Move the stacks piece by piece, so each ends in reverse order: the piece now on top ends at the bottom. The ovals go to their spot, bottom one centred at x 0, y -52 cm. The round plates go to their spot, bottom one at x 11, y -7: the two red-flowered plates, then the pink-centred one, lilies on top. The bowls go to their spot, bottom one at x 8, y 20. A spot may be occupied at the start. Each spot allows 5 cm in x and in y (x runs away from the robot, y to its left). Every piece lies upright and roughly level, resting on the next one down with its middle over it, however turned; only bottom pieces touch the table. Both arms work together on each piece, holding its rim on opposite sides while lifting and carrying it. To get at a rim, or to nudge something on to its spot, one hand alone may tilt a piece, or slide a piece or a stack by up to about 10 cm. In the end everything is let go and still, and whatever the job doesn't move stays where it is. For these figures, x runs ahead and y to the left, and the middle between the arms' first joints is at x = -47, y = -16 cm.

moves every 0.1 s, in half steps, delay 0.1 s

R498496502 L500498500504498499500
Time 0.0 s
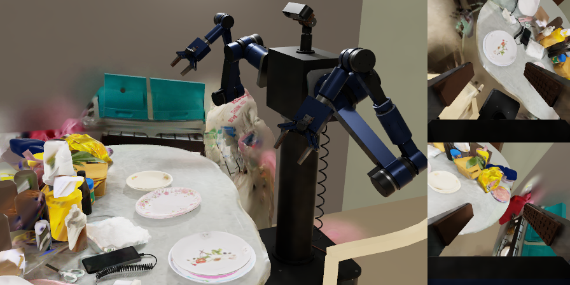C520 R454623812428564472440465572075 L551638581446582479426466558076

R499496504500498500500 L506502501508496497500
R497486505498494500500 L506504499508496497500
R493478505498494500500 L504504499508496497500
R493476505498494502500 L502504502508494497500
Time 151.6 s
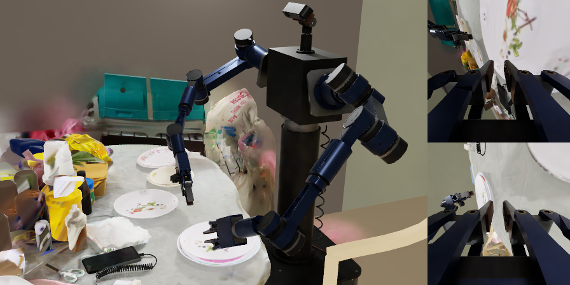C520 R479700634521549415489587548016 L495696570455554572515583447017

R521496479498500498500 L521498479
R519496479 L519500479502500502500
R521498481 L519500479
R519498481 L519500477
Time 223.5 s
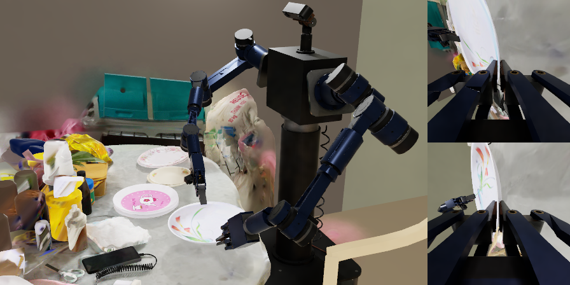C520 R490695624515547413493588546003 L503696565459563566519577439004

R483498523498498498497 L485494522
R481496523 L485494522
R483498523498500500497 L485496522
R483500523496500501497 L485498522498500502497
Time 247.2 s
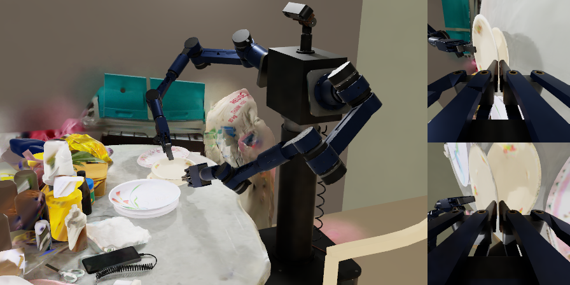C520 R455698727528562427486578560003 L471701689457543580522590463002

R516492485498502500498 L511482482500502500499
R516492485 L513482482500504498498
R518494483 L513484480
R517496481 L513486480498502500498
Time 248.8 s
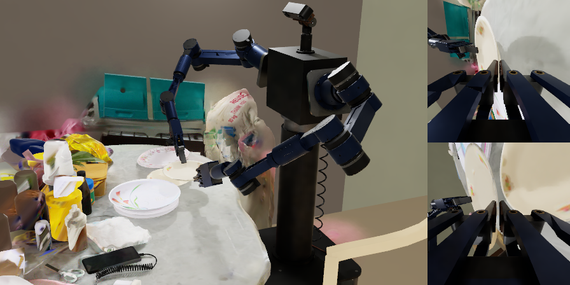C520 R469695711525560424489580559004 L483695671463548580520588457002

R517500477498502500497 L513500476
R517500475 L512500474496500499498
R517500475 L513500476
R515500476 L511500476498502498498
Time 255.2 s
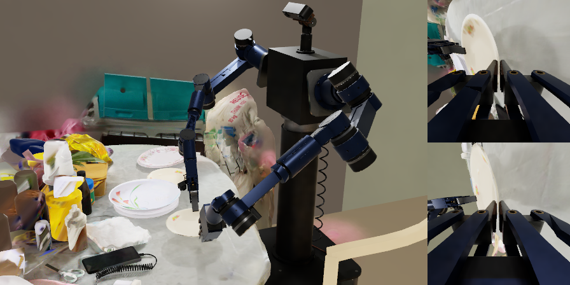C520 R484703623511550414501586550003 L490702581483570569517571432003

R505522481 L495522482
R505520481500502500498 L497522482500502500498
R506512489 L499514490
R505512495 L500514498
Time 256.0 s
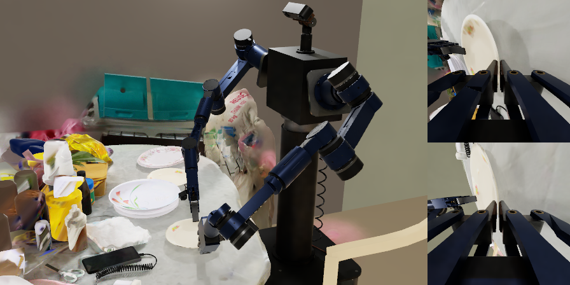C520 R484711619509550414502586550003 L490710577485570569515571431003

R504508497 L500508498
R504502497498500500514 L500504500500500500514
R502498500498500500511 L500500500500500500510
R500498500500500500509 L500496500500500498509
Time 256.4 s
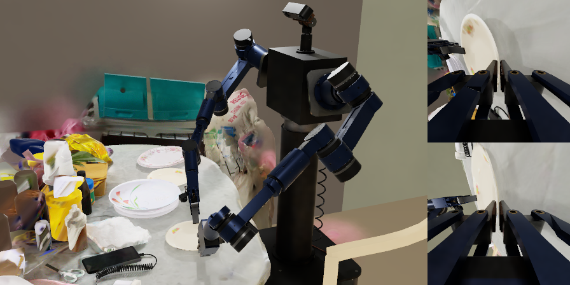C520 R485712618510549413502587550008 L489711577485570569515571431008

R498496500 L500496500
R499496504 L502496498
R499494508 L501494496
R498494510 L501494494
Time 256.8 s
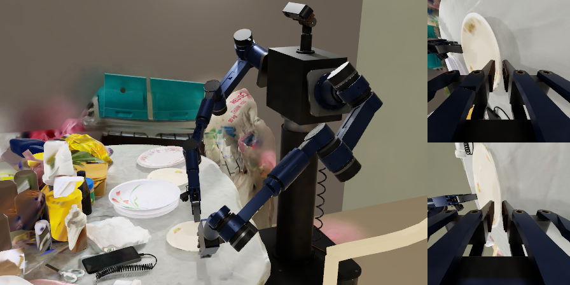C520 R485711619510549414502587550013 L490711576485571569516571431012

R496494511 L501494494
R496494511 L501494494
R497494509 L501496496
R497496505
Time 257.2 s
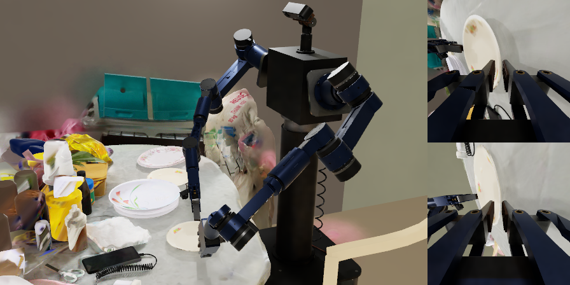C520 R485710621510549414502587550013 L490710575485571569516571431012

R498492512 L501490492
R497486521 L504482483
R493486521 L504480483
R496492511 L501490492
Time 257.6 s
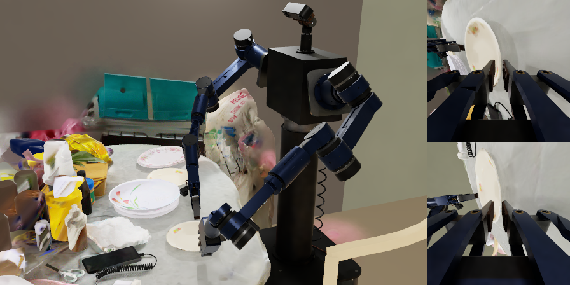C520 R485708623510549414502587550013 L491707573485571569516571431012

R498498502 L499498496
hold
hold
hold
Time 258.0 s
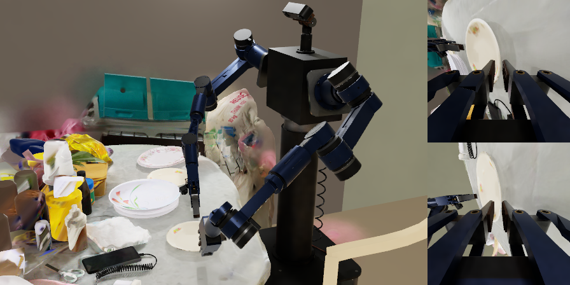C520 R484707624510549414502587550013 L491706572485571569516570431012

R499488504500500500506 L499492506500498500506
R499478506500500500506 L500486512502498502506
R494482515502500502505 L501488518502500502505
R493488521 L500496524
R489490524502496502500 L498498527
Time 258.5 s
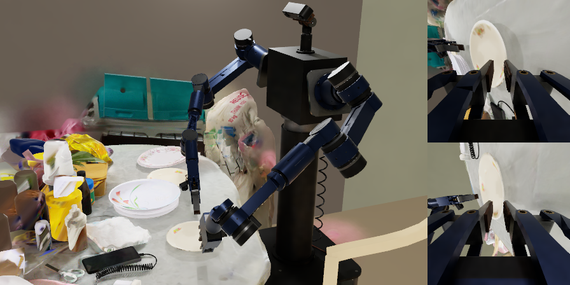C520 R484704626510550414502586551017 L491704576485570570516571432017

R490496526 L498500527
R488498528 L500500526500498500500
R490498528502500502500 L500498526
R488500528504498501500 L500498526500498502500
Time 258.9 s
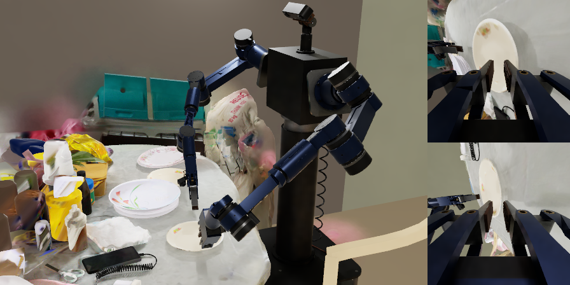C520 R483703632511551415501586552017 L490705582484570570516571432017

R490498526504494501500 L498500527
R492498526506494501500 L500498526502498500500
R490498526504496501500 L498498527
R490498526504496501500 L498500527502498502500
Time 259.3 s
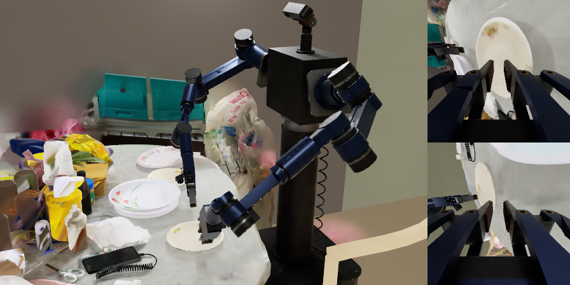C520 R481703637513554417499584555017 L490704588483569570516572433017

R490500528 L498500529
R490500528504496501500 L500498528500498500500
R490500528504496501500 L500498526500496500500
R490498526504496501500 L500500526
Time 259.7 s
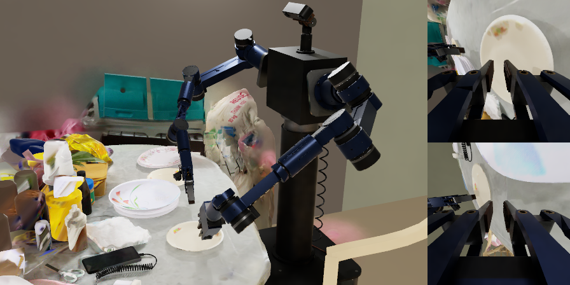C520 R479703643515557419497582557017 L489704594481569570517573433017

R492500527 L498500527
R490500526502498502500 L498500527502498502500
R492500526504496501500 L498500527
R492500527 L498498527
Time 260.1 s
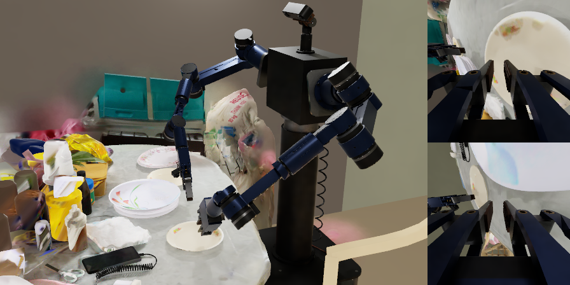C520 R478703648517559421495580559017 L489704599479568570517573434017

R490498528504498501500 L498498529
R490498528504496501500 L498500527502498500500
R490498526504496501500 L498500529
R490500526504496501500 L498500529500498502500
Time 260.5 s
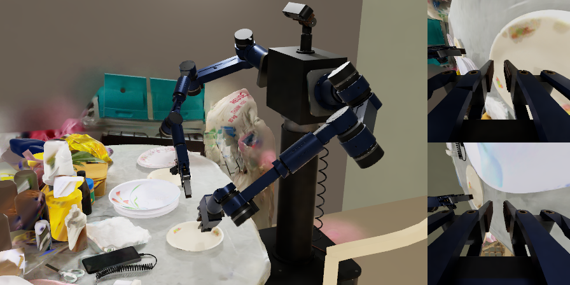C520 R476703654519562424493578562017 L488704605479567571517574435017

R490500526504496501500 L498500527
R492498527 L498500527502498500500
R492498527504498501500 L496498529
R490500528504496501500 L498500529500498502500
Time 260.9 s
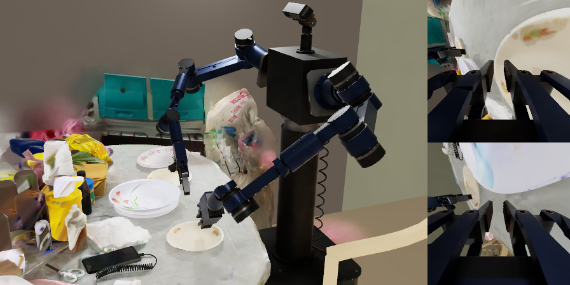C520 R475703660520564426491577564017 L488704611477567571518574436017

R492498526 L498500527
R492500526502498500500 L498500527
R492500526 L496498527502498500500
R490498526502500500500 L496498527
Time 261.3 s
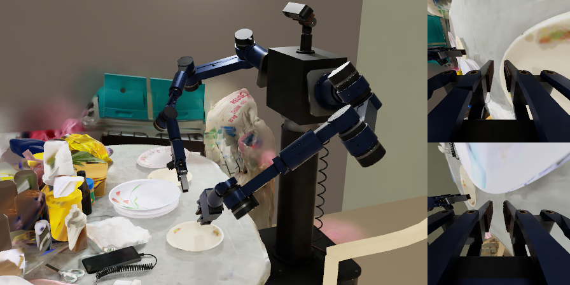C520 R473703665521566428489575565017 L487704616476567571518575436017

R490500528502498502500 L496500527
R492500527 L496500529
R492498527502498500500 L496500529502498502500
R492498527504498499500 L494500529
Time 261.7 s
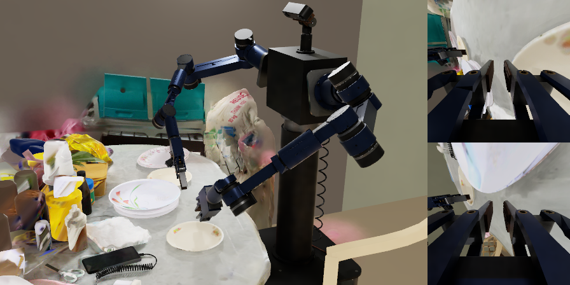C520 R471703671522567429488574566017 L486704622475566571518575437017

R490500526 L496500527
R490500528502498502500 L494500529
R492498527 L494500527500498500500
R492498527502498500500 L494498527
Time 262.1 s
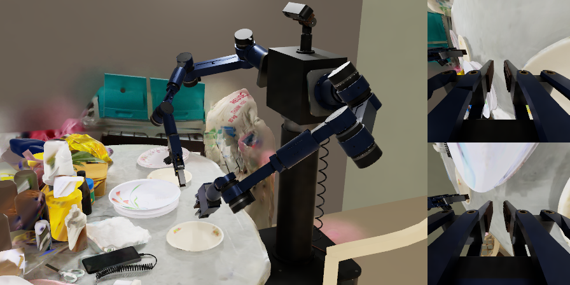C520 R470702676523568430487573567017 L485704628474565571519576437017

R492500527504498499500 L494498527502498502500
R490500526 L494500529
R492498526 L494500529
R492498527502498502500 L492500527500498500500
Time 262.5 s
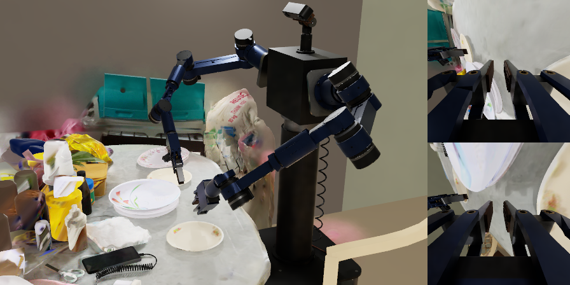C520 R468702682523569432486572568017 L484704634472564571519576438017

R492500527 L492500527
R492500526 L494500527502498502500
R492498527 L494500527
R492498527502498500500 L494500527
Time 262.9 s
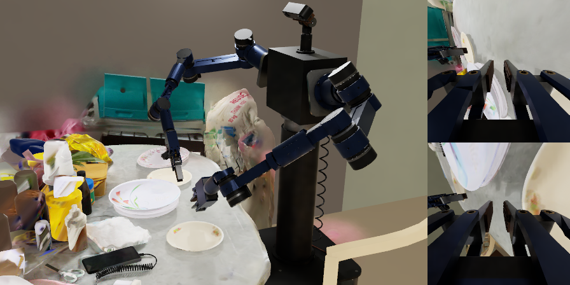C520 R467702688524570433485571569017 L482704640470564571519577439017

R492500527 L492500527
R492498526 L490498528
R492498527502500502500 L490498528500498500500
R490500528 L490500528
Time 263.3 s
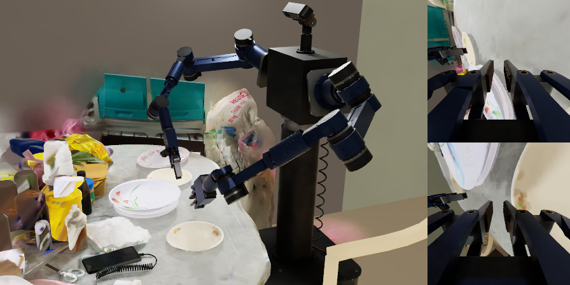C520 R465702693524571434484570570017 L480704645470564571519577439017

R490500528 L492500527502498502500
R492500527502500500500 L492500527
R492498527 L492500527
R492498526 L490500528
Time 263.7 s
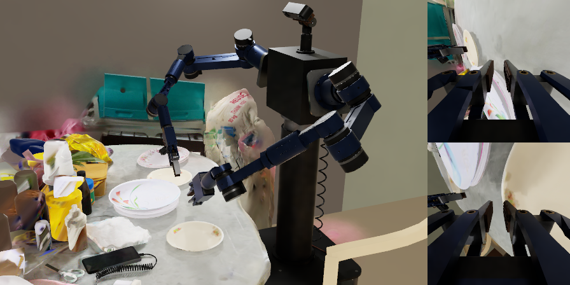C520 R463702699524572435484569570017 L478704651469563571520578440017

R492500526 L490498528502498502500
R492500527 L490500526
R492498527502500500500 L492500527
R492498527 L490500528500498500500
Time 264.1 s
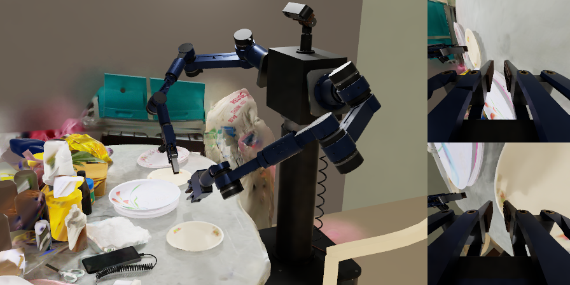C520 R462702704524572435484569571017 L476704657468562572520578441017

R492500526 L490500526
R492500527 L490500526502498502500
R492500527 L490498528
R492498527502500500500 L492500527
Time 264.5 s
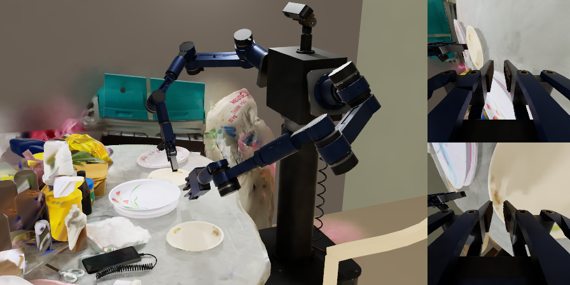C520 R460702710524573436483568571017 L474704662466561571520579442017

R492498527 L490500528500498500500
R492500526 L488500526
R492500526 L490500526
R492498527 L490500528502498502500
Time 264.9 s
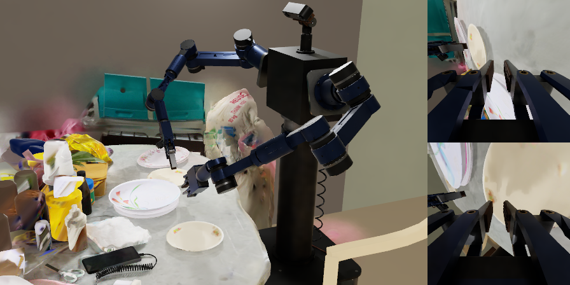C520 R458701716525573436483568572017 L471704668465561571520579442017

R492498527 L490500528
R492500527502500500500 L492500526
R492500527 L490500526500498500500
R492500527 L490500528502496502500
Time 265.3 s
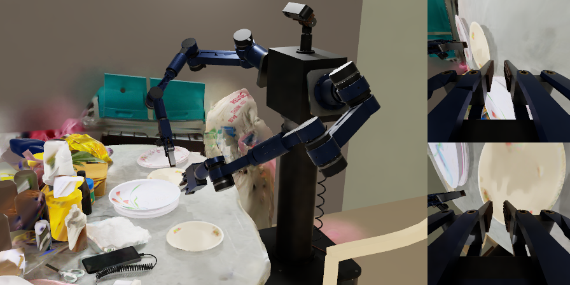C520 R457701721525574437483567572017 L470704673464560571521580443017

R492500527 L490500528
R492498526502500500500 L492500526
R493498523 L491500524
R493500519 L491500522
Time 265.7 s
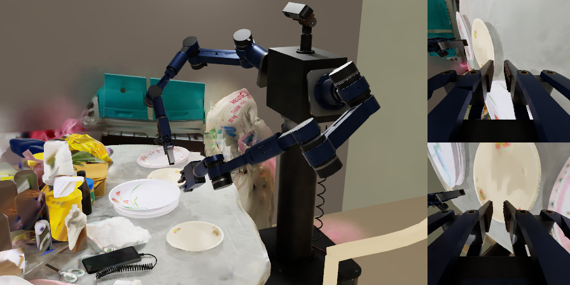C520 R456701727525574438483567573017 L467704679462559571521580444017

R495500519 L492500517
R494500517 L492500515500498502500
R496500515 L492500515
R496500515 L496500515
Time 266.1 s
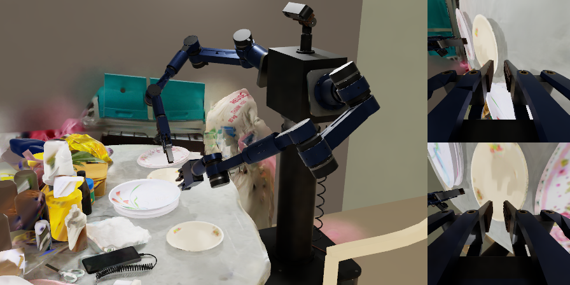C520 R454701730525574438483567573017 L466704682461559571521581444017

R496498513 L496500513
R496500511 L496500511
R498500510 L496500511
R499500508 L497500507
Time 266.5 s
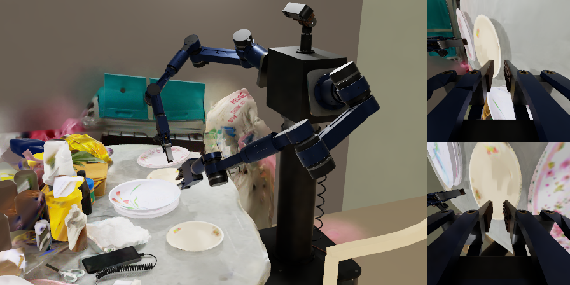C520 R454701733525574438483567573017 L465704685461559571520581444017

R499502504 L497502507
R500504500 L497506505
R502506500 L499506504
R502506500 L499504504
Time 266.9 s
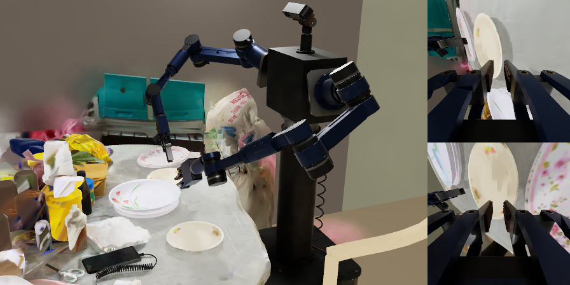C520 R454701734525574438483567573017 L464704686461559571520581444017

R502506500 L499504504
R500504500 L498504502
R500504500 L498504502
R500504500 L498504502
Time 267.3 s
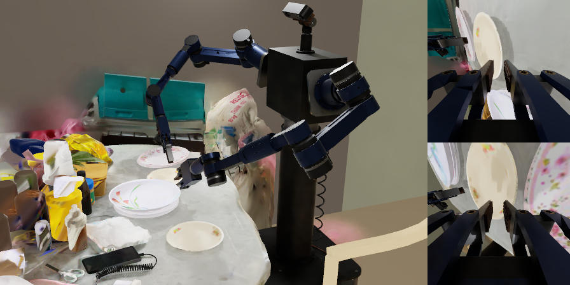C520 R454702734525574438483567573017 L464705687461559571520581444017

R502504500 L498504502
R502504498 L499504504
R500504498 L499504504
R500504500 L498504502
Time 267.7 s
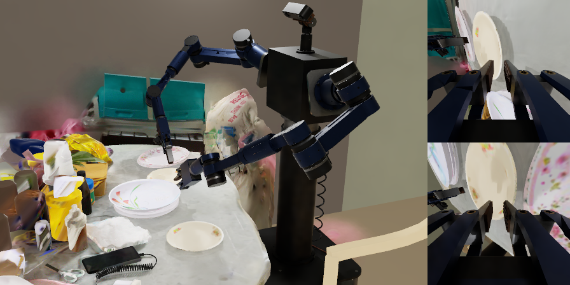C520 R454703734525574438483567573017 L463706687461559571520581444017

R500504500 L498504502
R502504500 L498504502
R502504500 L498504502
L498504502
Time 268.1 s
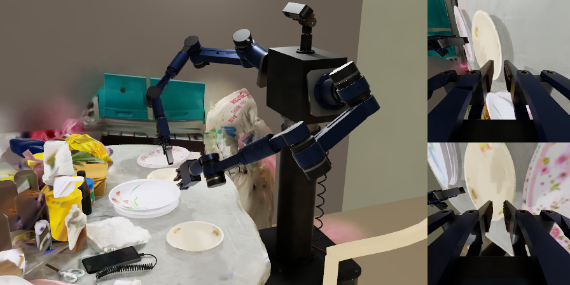C520 R454704734525574438483567573017 L463706688461559571520581444017

hold
hold
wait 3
L498502502
L495508509
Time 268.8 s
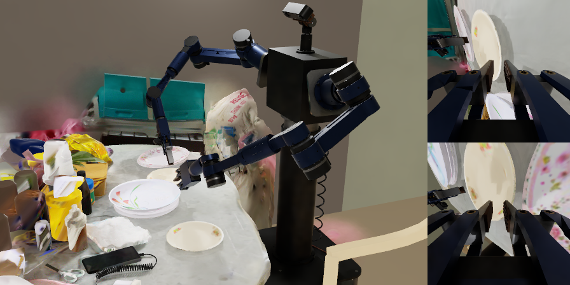C520 R454704734525574438483567573017 L463707688461559571520581444017

L494512513
L494514515
L492512515
L496508511
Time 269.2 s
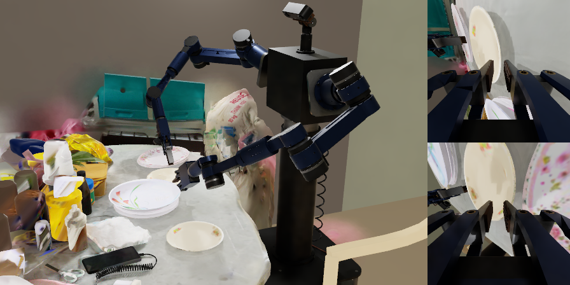C520 R454704734525574438483567573017 L461709691461559571520581444017

L495506509
L496508511
L496508511
L499504504
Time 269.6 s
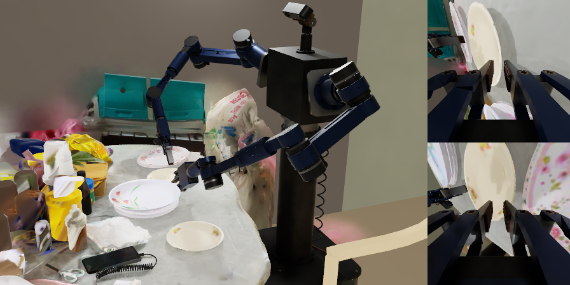C520 R454704734525574438483567573017 L460711693461559571520581444017

hold
L500500500502500500483
L498500500502498500483
L498502500500498500491
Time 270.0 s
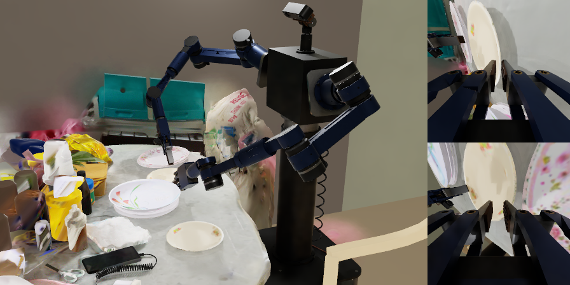C520 R454704734525574438483567573017 L460711693461558571520581445006

hold
hold
hold
hold
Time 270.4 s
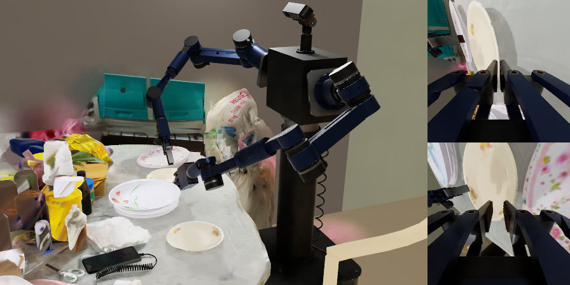C520 R454704734525574438483567573017 L460711693461558571521581445003

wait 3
L506500497
L507502495
L507502493
L507502493
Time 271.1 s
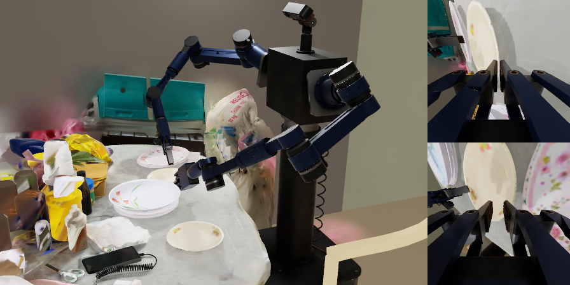C520 R454704734525574438483567573017 L461711693460558571521581445003

L507502493
L505500495
L505500495
L505500495
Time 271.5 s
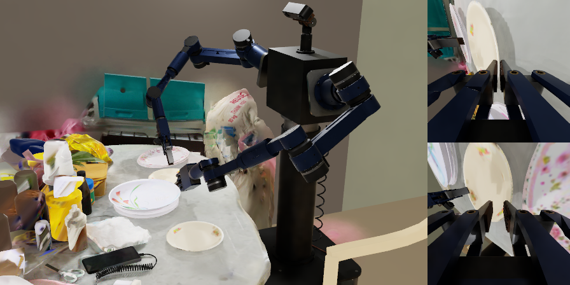C520 R454704734525574438483567573017 L462711692461558571521581445003

L505500495
L503500495
L501500496
L501500496
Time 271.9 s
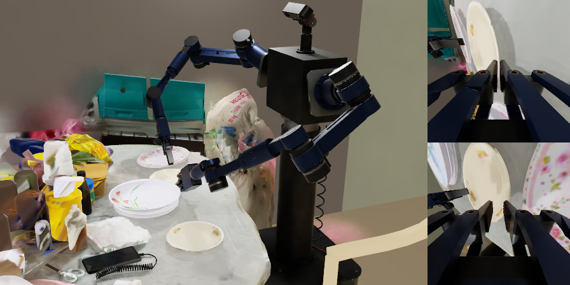C520 R454704734525574438483567573017 L463711691461558571521581445003

L504500497
L504500497
L503500495
L503500495
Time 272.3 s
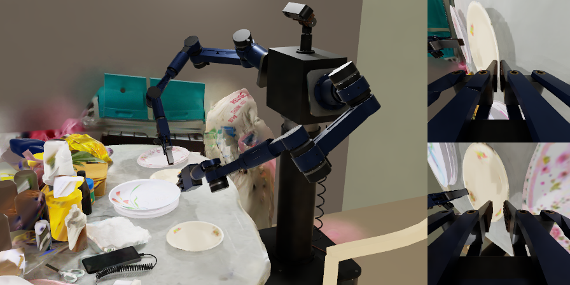C520 R454704734525574438483567573017 L464711690461558571521581445003

L503500495
L504500497
L504500497
L504500497
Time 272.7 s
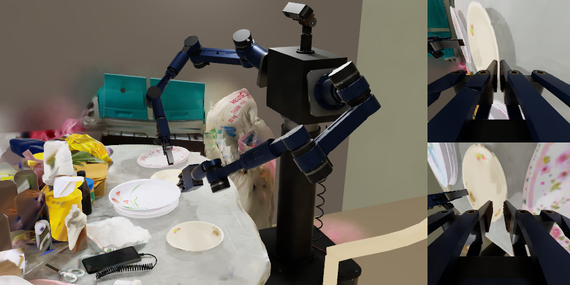C520 R454704734525574438483567573017 L465711689461558571521581445003

hold
hold
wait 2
R500508500
R500514500
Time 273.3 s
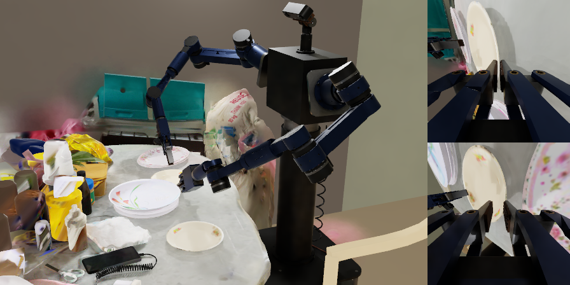C520 R454705733525574438483567573017 L465711689461558571521581445003

R500510500
R500508498
R500510498
R500510500
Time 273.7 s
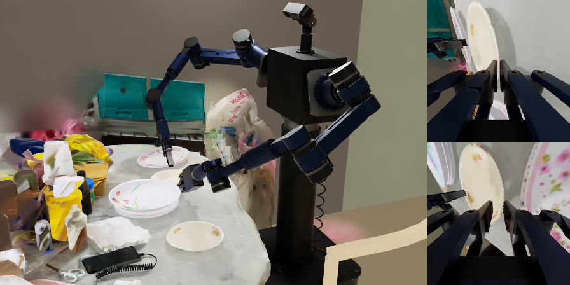C520 R454707733525574438483567573017 L465711689461558571521581445003

R500510500
R502508498
R502508498
R502506498
